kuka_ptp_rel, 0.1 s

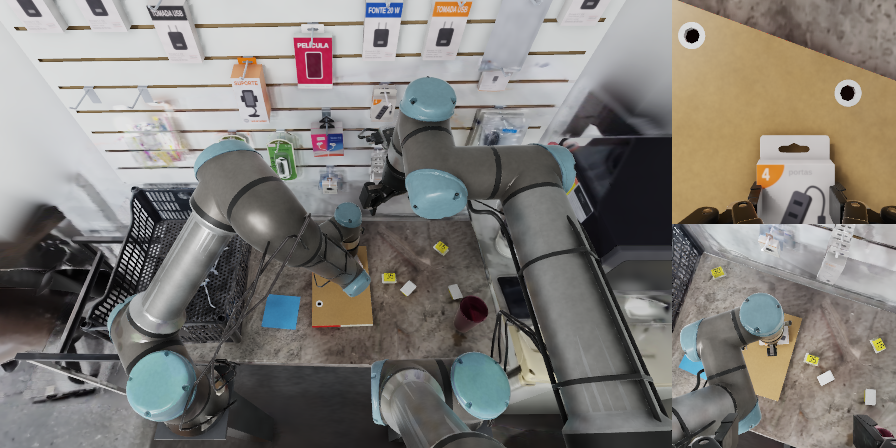R joints 92 -115 112 -94 -88 -196, 340 -151 526, 12 4 -99, 31 -95 0, 88. L joints 38 -43 110 -156 -90 16, 446 -63 36, 0 0 -100, 93 37 0, 53. Camera -128 -32 1162, 55 0 -83, 0 -100 0

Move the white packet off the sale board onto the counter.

L: PTP_REL {A1 -0.01, A2 -0.54, A3 0.09, A4 0.46, A5 0.00, A6 -0.02}
L: GRIP(12.5)
